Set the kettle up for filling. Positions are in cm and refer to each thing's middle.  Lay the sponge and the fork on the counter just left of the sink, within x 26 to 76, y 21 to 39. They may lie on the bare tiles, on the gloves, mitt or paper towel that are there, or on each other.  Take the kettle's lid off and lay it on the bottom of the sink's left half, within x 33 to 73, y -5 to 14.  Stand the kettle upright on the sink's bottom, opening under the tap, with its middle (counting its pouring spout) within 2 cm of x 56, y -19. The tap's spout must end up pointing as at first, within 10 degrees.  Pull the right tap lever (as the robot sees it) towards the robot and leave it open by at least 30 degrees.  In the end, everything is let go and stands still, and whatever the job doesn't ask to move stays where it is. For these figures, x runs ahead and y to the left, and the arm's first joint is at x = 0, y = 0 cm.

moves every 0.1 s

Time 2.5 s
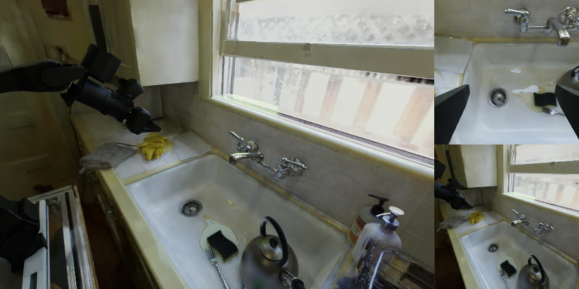C528 R456555383561561551564500423086

R505510497500505502460
R511520493501509504460
R520537488501517506465
R526547484501522508486
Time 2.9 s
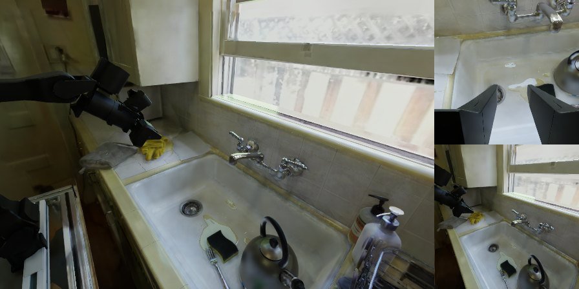C528 R461565380564565541551504414033

R530556481502526510506
R531557480502527510500
R531557480502527510500
R531557480501527510500
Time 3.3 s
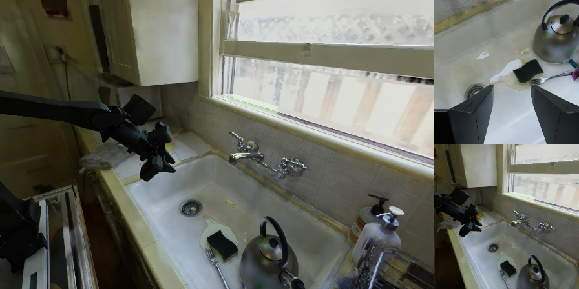C528 R473589372565574518516510402037

R530558480502527510500
R530559479502527510500
R530558480502527510500
R531557481502527510500
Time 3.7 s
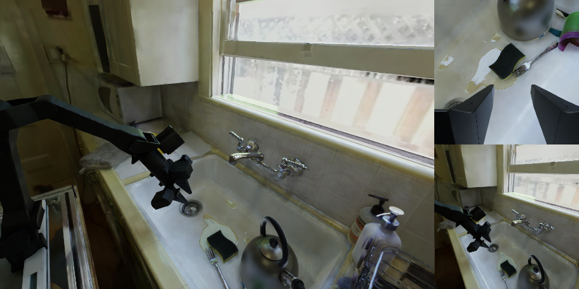C528 R485613364556583496477511403037

R530557480501527510500
R530557481502527510500
R531557481502527510500
R531557480502527510500
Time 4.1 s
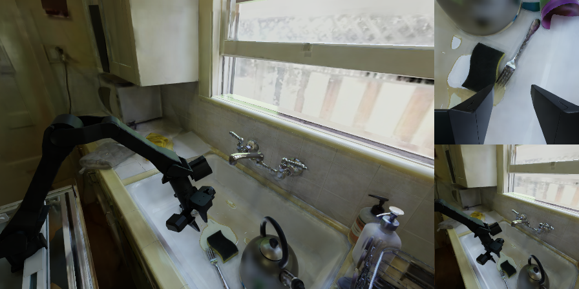C528 R497637357539590480441507419037

R528552482501525509500
R525548484501523508500
R518534489501517506500
R512522492501511503500
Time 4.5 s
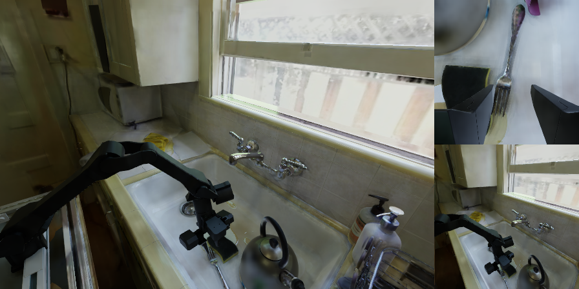C528 R504654351522593471420500439037

R506509497500504501500
R503502500
hold
hold
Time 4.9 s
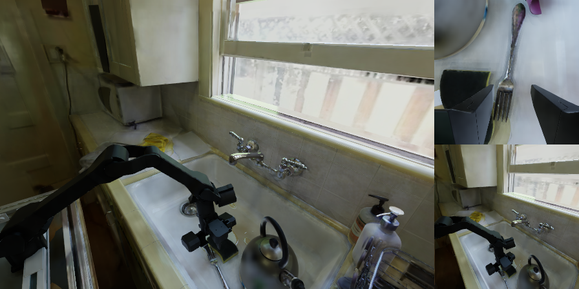C528 R505656350521593471419500441037

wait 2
R503510496500500500487
R505519493500500500487
R507528491
R509533491
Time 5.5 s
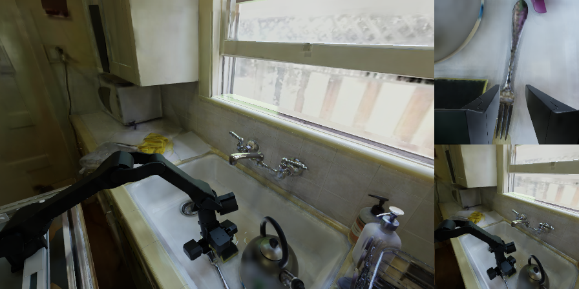C528 R507664348521593471419500441025

R508527492
R505519494
R504511498
R503507499
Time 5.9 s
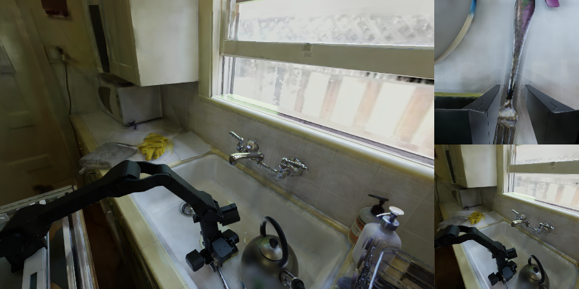C528 R509672345521593471419500441024

R502503500
hold
hold
hold
hold
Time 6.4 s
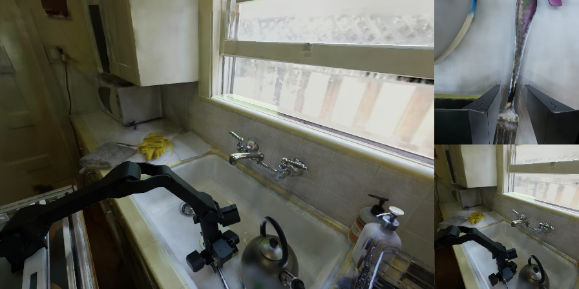C528 R509672345521593471419500441024

R500500500500500500476
R500500500500500500476
R500500500500500500490
R500500500500500500494
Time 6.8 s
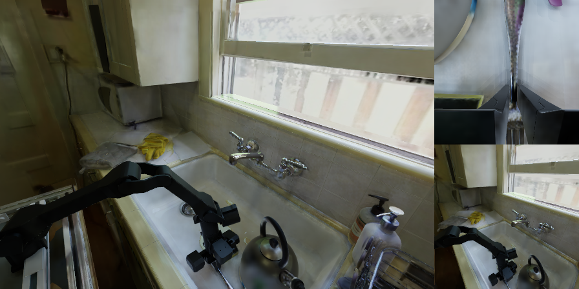C528 R509672345521593471419500441007

R500500500500500500494
R500500501500500500494
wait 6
R498488502
R495478503
R488461511500497500494
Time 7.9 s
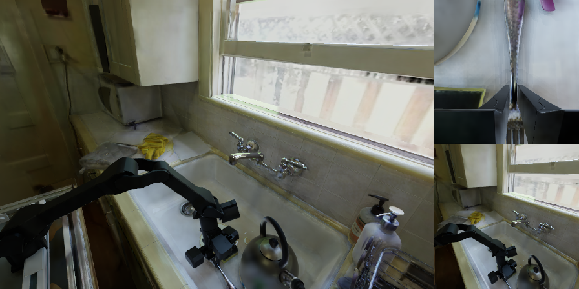C528 R508666347521593471420500440007

R482450517500495500494
R473451527500489501494
R467456534501484501494
R461463540501479501494
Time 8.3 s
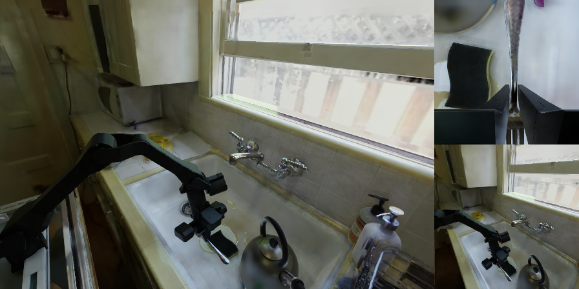C528 R497647358525594476431500428007

R460464541500478500494
R460466542500478500494
R460466542500478501494
R459466542500477501494
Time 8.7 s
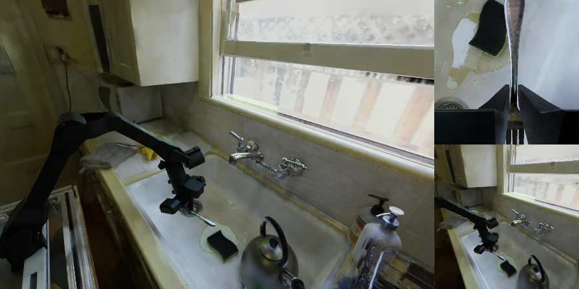C528 R484634373530594484453500412007

R460466541500477501494
R460469543500477501494
R461470546500476500494
R462475550501475500494
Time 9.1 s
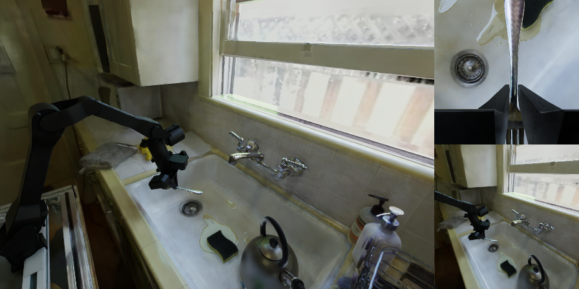C528 R466620393533594496489500401007

R463479553501474500494
R466486556501473500494
R469490558501472500494
R472497561501471500494
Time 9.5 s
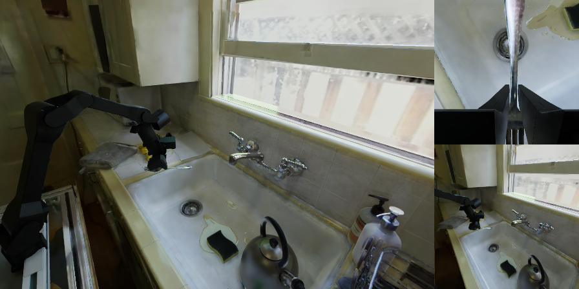C528 R452615416532594510527502404007

R474501562501471499494
R476505563501472499494
R476507563501472499494
R483515553502478500494
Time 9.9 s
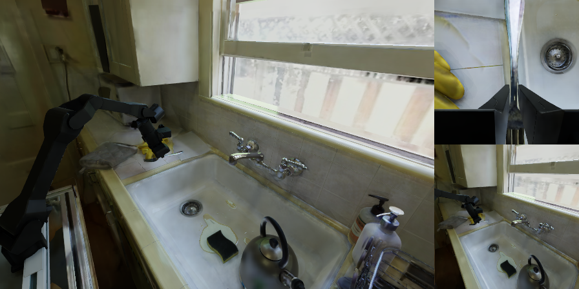C528 R443618441526594524562503421006

R489525542501485500494
R496525525500493500494
R499520514
R500512507
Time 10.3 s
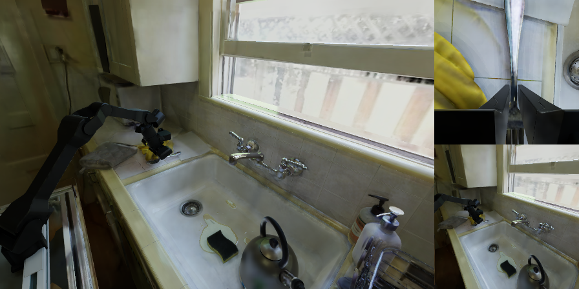C528 R441627450523594526569503428006

R501509504
R501504502
hold
hold
